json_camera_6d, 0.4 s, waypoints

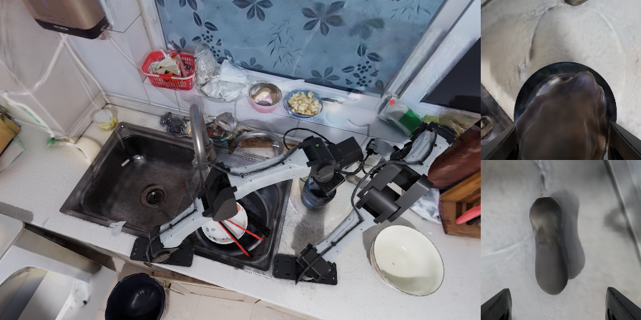R 474 36 898, -20 35 91, 63 -67 40, 61. L 267 59 820, 35 25 90, 58 70 -42, 58. Camera 1065, 3 -52 -85
{"right": {"position": [0.474, 0.036, 0.898], "rotation": [-0.748, -0.659, 0.083, 0.632, -0.667, 0.395], "gripper": 0.061}, "left": {"position": [0.267, 0.059, 0.820], "rotation": [0.738, -0.667, -0.098, 0.578, 0.701, -0.419], "gripper": 0.058}}

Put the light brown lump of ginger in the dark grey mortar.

{"right": {"position": [0.481, 0.043, 0.900], "rotation": [-0.790, -0.609, 0.071, 0.570, -0.687, 0.450], "gripper": 0.062}, "left": {"position": [0.265, 0.059, 0.823], "rotation": [0.738, -0.668, -0.094, 0.587, 0.705, -0.398], "gripper": 0.017}}
